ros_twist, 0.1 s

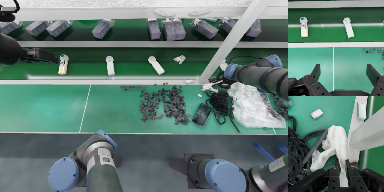R 526 -487 31, 12 50 -86, 94 23 26, 13. L 371 360 431, 49 1 -87, -1 -100 -1, 88. Camera 73 -8 761, 44 2 -90, 1 -100 -1

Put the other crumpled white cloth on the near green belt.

right_twist: {linear: {x: 0.046, y: 0.026, z: 0.035}, angular: {x: 0.00, y: 0.00, z: 0.00}}
right_gripper: {position: 0.000}
left_twist: {linear: {x: 0.000, y: 0.000, z: 0.000}, angular: {x: 0.00, y: 0.00, z: 0.00}}
left_gripper: {position: 0.088}
